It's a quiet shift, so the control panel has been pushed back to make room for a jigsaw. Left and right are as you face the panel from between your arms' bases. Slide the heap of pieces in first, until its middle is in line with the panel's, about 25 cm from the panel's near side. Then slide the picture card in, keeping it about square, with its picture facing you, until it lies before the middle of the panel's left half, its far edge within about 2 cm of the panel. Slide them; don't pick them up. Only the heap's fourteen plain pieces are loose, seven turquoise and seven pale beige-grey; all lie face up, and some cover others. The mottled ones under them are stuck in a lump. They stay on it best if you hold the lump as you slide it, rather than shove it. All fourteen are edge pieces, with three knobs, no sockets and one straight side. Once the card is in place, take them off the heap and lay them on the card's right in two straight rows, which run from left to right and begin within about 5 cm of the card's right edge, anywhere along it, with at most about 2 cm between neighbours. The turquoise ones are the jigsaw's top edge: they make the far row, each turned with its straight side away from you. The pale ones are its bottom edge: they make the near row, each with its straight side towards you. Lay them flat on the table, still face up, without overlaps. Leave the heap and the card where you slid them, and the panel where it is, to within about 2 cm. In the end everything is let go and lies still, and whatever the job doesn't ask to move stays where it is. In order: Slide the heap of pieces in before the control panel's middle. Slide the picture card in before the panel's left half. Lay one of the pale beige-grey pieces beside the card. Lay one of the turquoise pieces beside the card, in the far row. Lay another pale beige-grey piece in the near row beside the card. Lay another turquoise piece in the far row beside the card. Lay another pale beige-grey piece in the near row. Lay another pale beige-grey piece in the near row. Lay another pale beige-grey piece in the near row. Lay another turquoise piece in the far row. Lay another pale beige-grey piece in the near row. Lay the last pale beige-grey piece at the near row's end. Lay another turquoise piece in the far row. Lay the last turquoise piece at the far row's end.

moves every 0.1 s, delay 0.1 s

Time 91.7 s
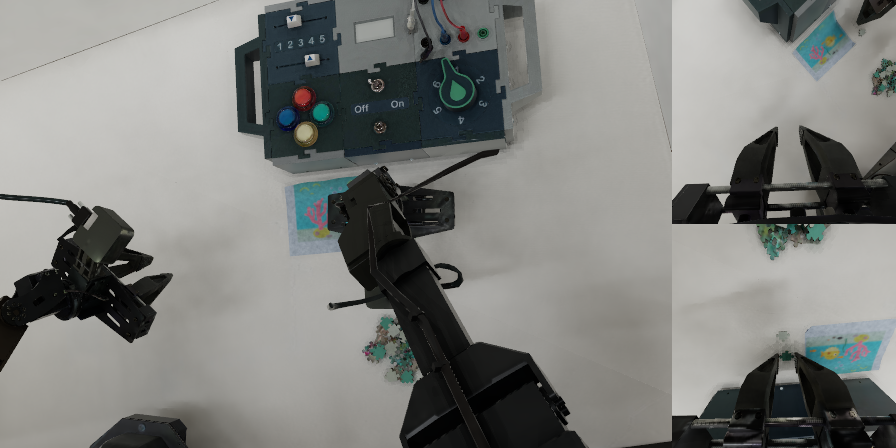C573 R461710266498600501400498497020 L385682247522595524579498438030

R500513502500495500500
R498508501500497500500
R499507499
R500505499
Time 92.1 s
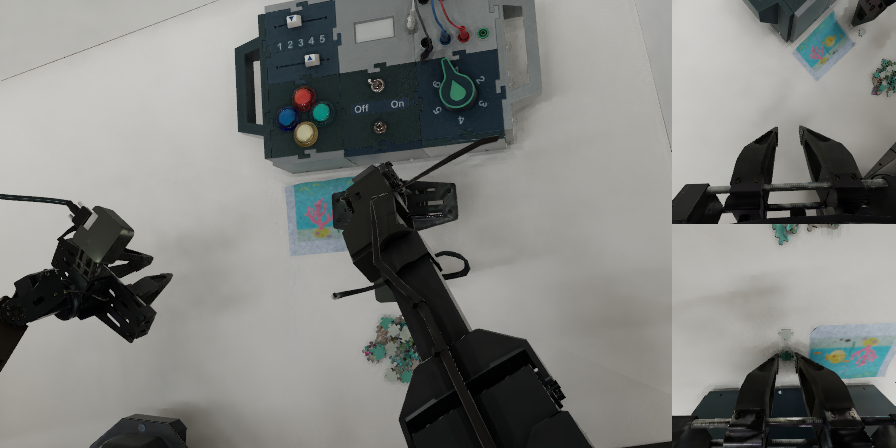C573 R461713266498600501400498493020 L385682247522595524579498438030

R500504499
R500505498
R500505499
R500504499
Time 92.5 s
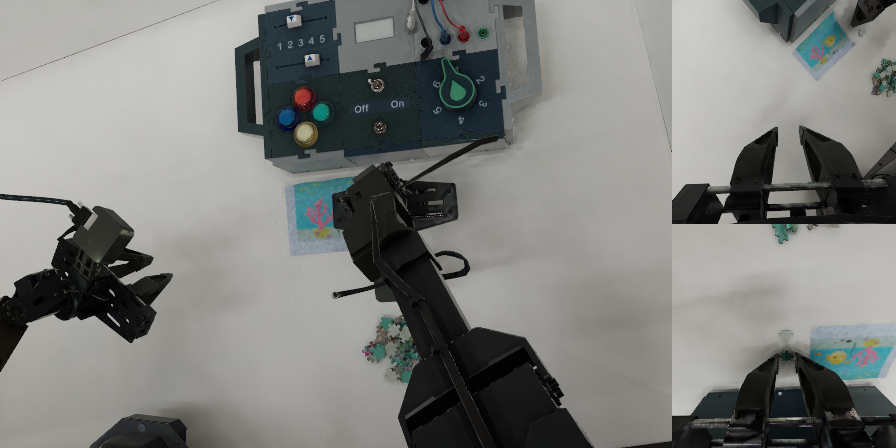C573 R461714266498600501400498493020 L385682247522595524579498438030

R500503500
R500502499500500500514
R500501500500500500507
hold
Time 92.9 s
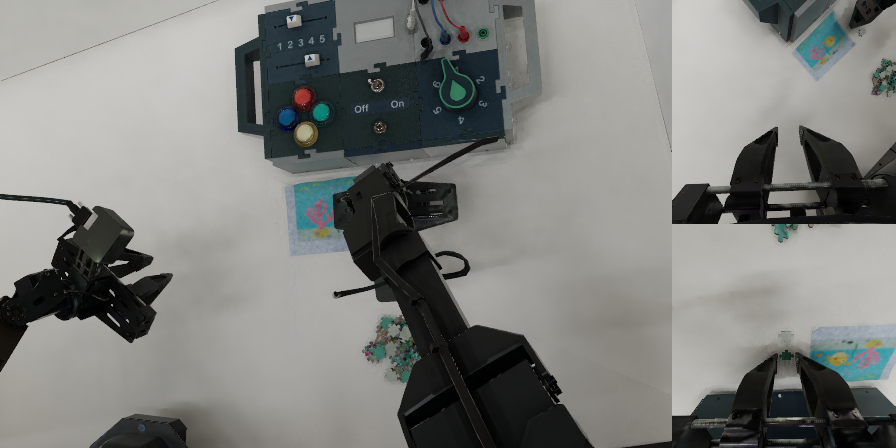C573 R461714266498600501400498493029 L385682247522595524579498438030

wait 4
R500499499
R500498499
R500494499
R501490499
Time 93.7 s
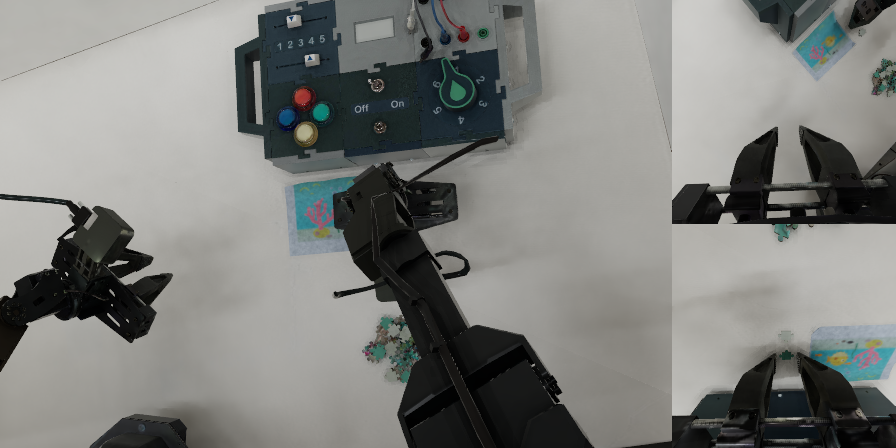C573 R461714266498600501400498493027 L385682247522595524579498438030

R500491500
R498491501
R498491502
R498491502
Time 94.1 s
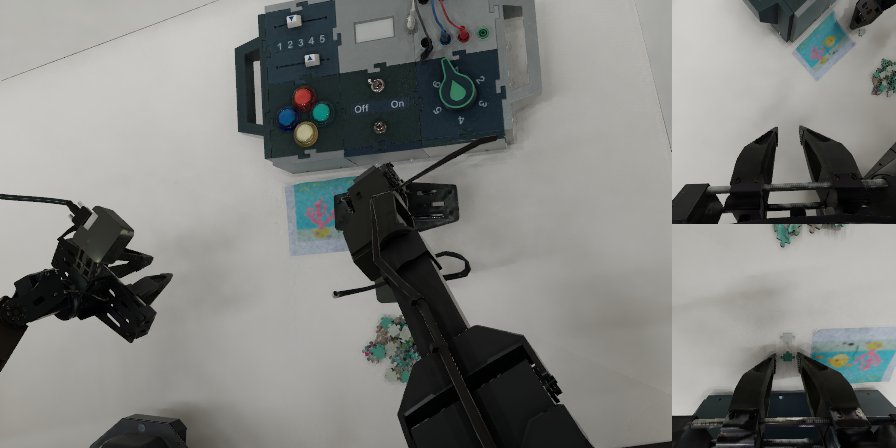C573 R462714266499600500400499493027 L385682247522595524579498438030

R498491502
R498491502
R498493501
R500496501
hold
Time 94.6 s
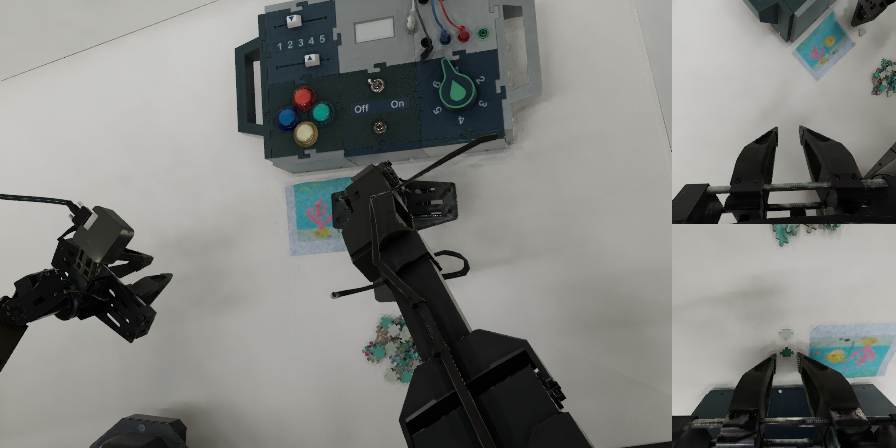C573 R461712266498600501400498493027 L385682247522595524579498438030

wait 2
R500501498
hold
R500491499
R500483499
R499485499500523500507
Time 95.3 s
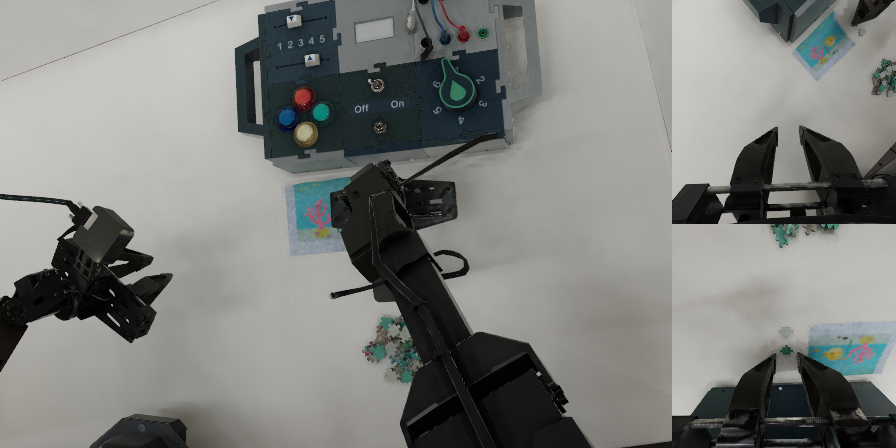C573 R461709267498600501400498493027 L385682247522595524579498438030

R500493499499547500507
R499499499499559500500
R499500500499561500500
R499500491498546499489
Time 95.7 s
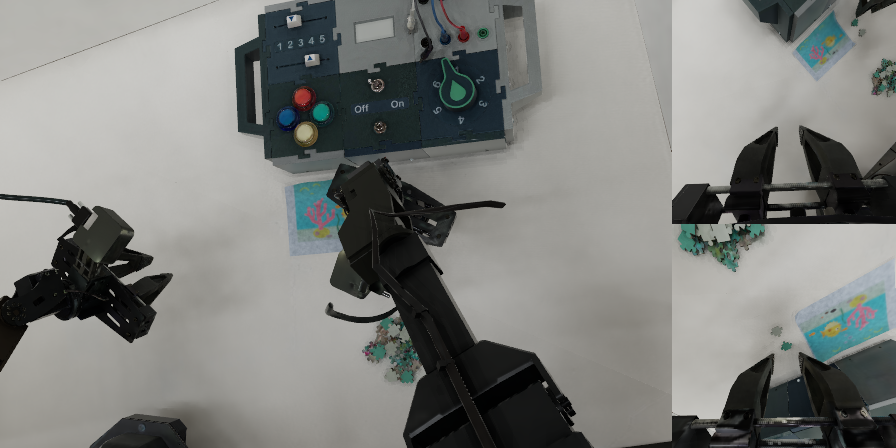C573 R462707266499600501419498558033 L385682247522595524579498438030

R499500482497531499489
R499500474496522499493
R498500469496521499500
R498501468496521499500
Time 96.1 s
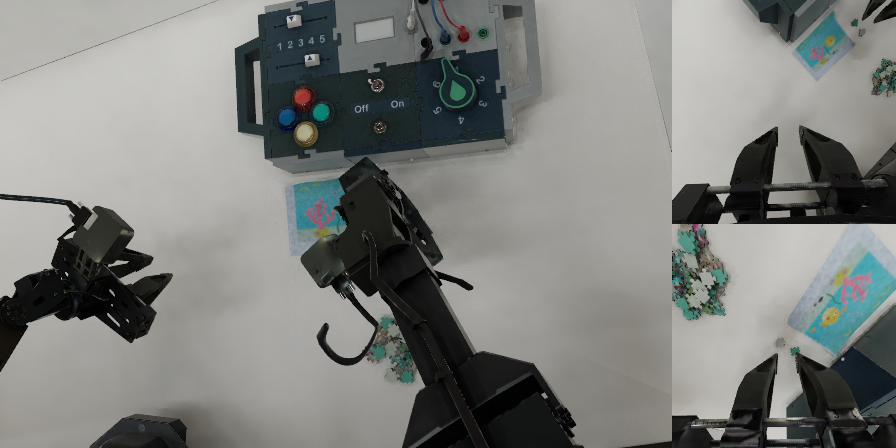C573 R462707260500600498442502581023 L385682247522595524579498438030

R499501467496521499500
R500501467496521498500
R500501467496522498500
R499501467496522497500
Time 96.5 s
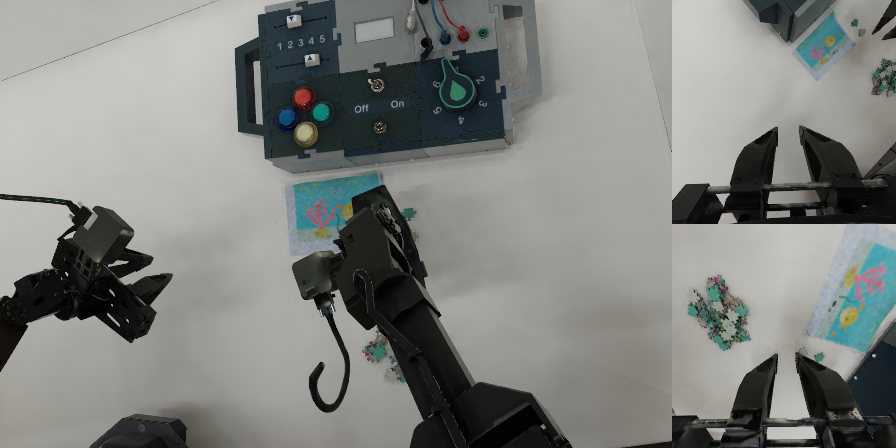C573 R462707248500600492470508595023 L385682247522595524579498438030

R500502467496521497500
R500502467496521497500
R500502469497520497500
R500502478498514498500
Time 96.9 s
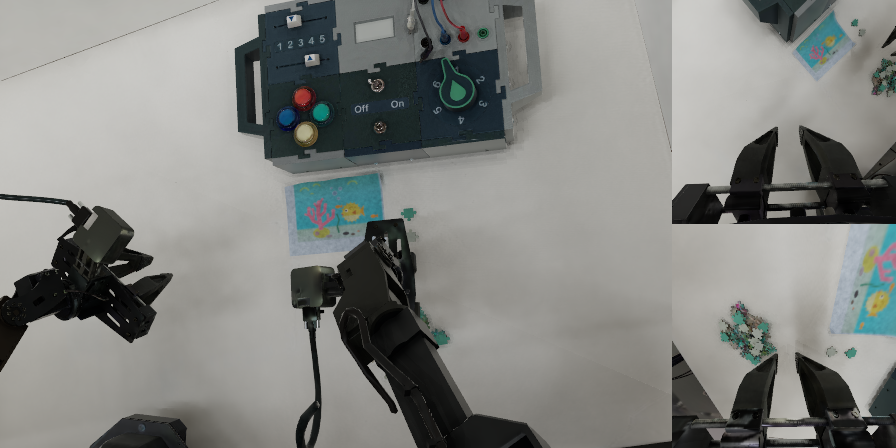C573 R462707237501599487498513599023 L385682247522595524579498438030

R500503482498511498500
R500504483498511498500
R500504484498510498500
R500504485498508499500
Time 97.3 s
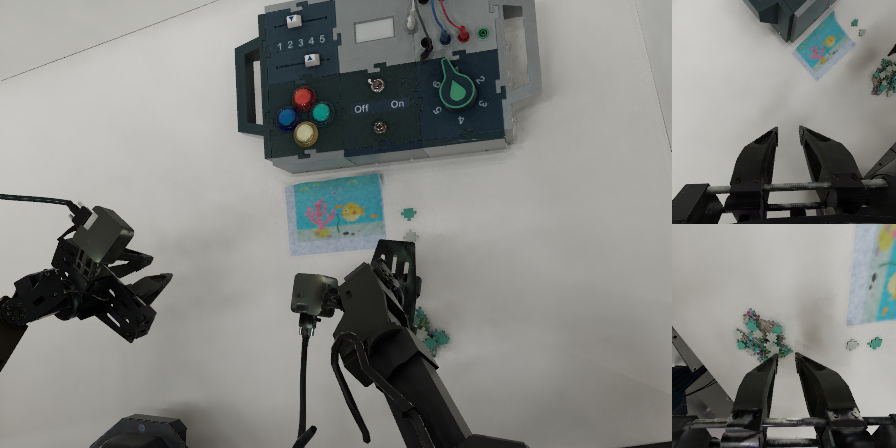C573 R462707232502599485512514598023 L385682247522595524579498438030

R500504489498506499500
R500505491499505499500
R499507492499505499500
R499509491499505499500
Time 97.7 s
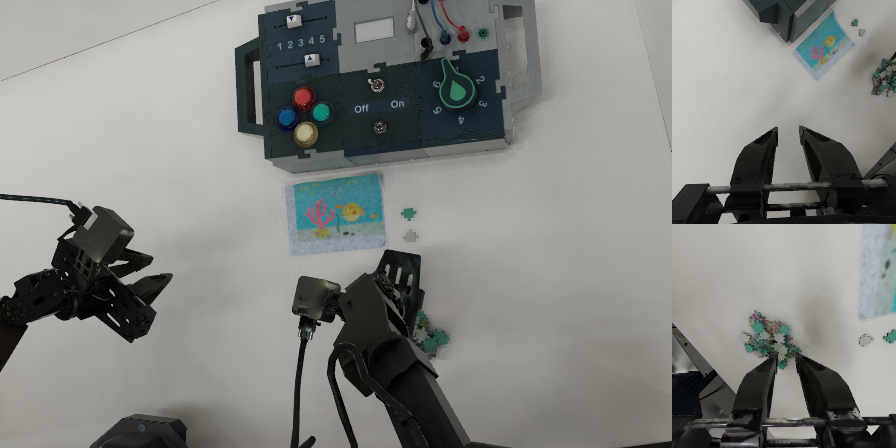C573 R462707229501599484519515597023 L385682247522595524579498438030

R501511491498506498500
R501510493498504499500
R502508495
R502508495
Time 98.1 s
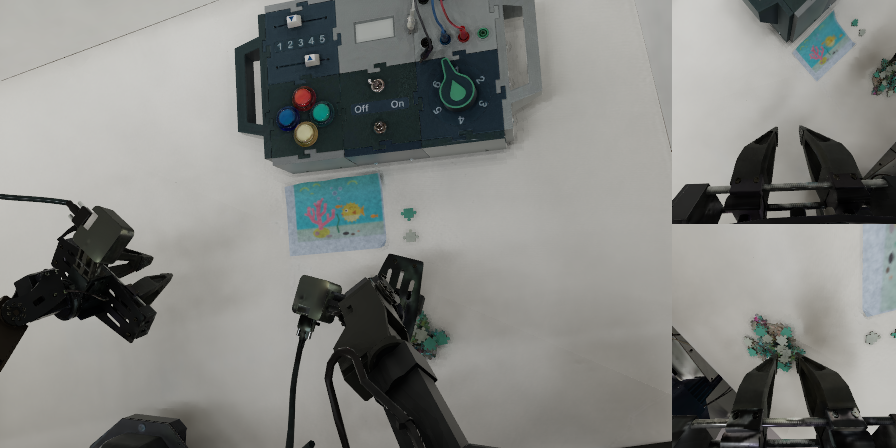C573 R461708228500599484523516596023 L385682247522595524579498438030

R503508496
R503507495
R503508496
R502506497
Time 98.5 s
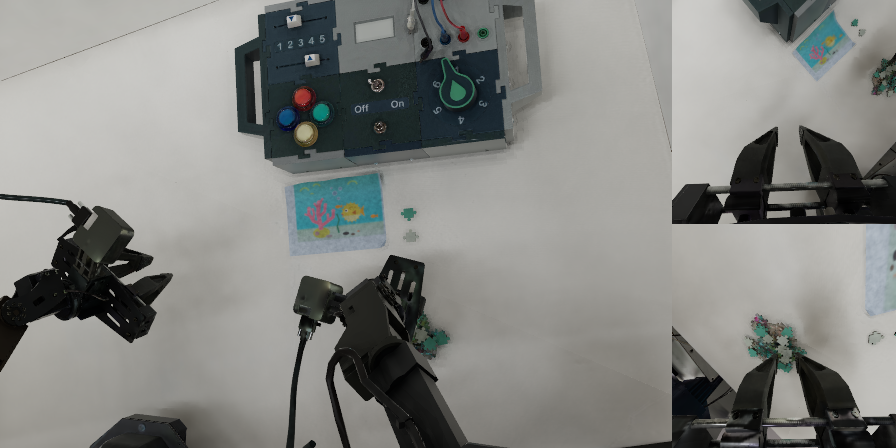C573 R462709228501599483524516596023 L385682247522595524579498438030

R501503499
R500502499
hold
hold
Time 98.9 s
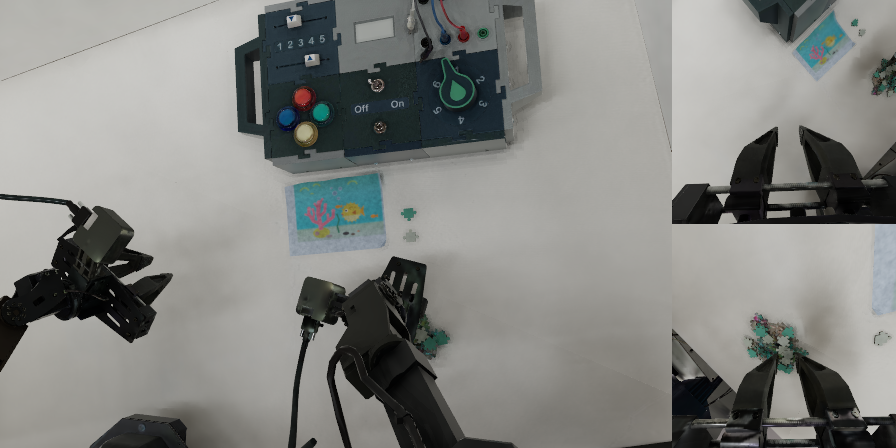C573 R462710227501598482524517596023 L385682247522595524579498438030

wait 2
R499500501
R500502501
R499502501
R499503501
R498502501
R499502501
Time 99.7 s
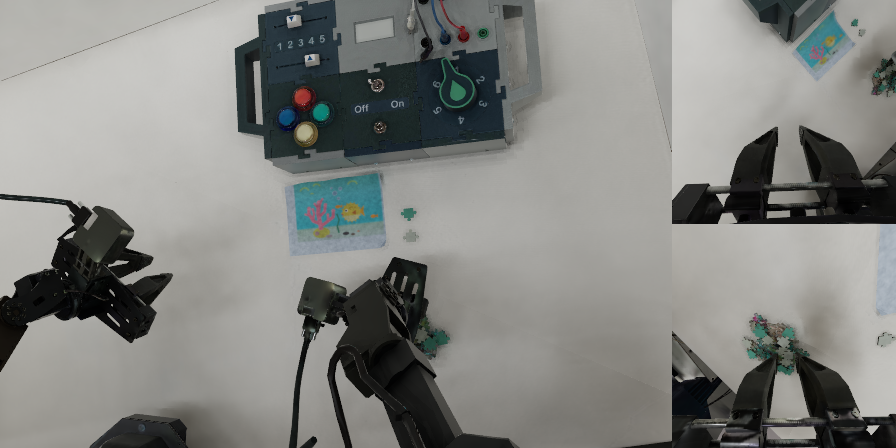C573 R462711227502598482524517595023 L385682247522595524579498438030

hold
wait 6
R499501501
hold
hold
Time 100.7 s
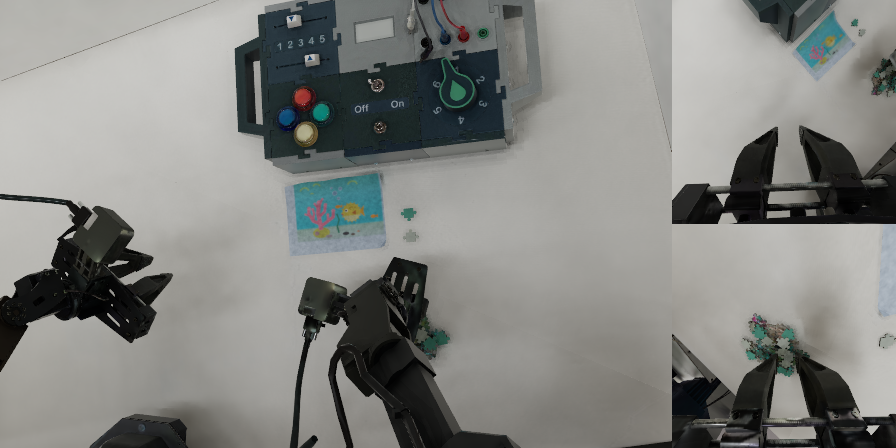C573 R462712227502598482524517596023 L385682247522595524579498438030

R500499501501500500488
R499499501501500500488
R500500500501500500493
R499499500500500500495
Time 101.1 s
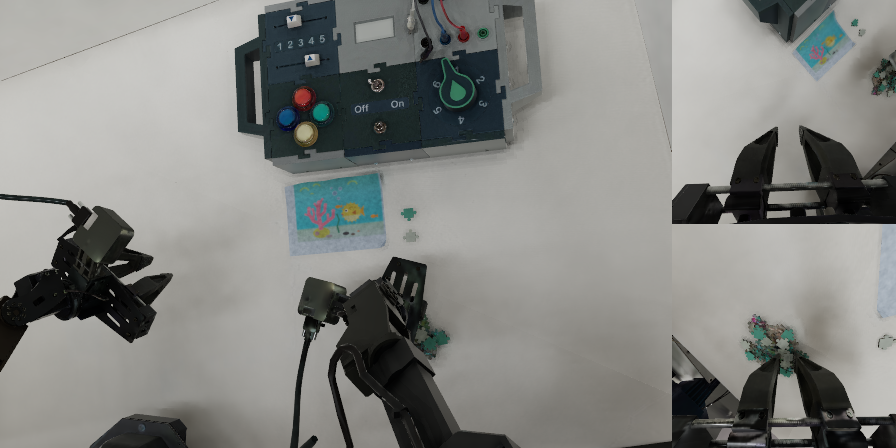C573 R462712227502598483523517596016 L385682247522595524579498438030

R500499500500500500495
R500499500500500500495
R499498500500500500505
R500497500
R500495500
R500493501
R499493501
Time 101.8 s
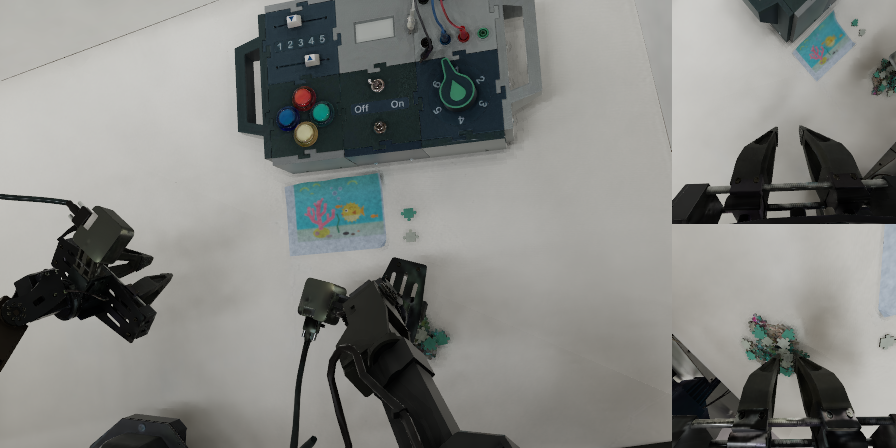C573 R462711227502598482524517596016 L385682247522595524579498438030

R499495501
R499496501
R499497501
R500497501
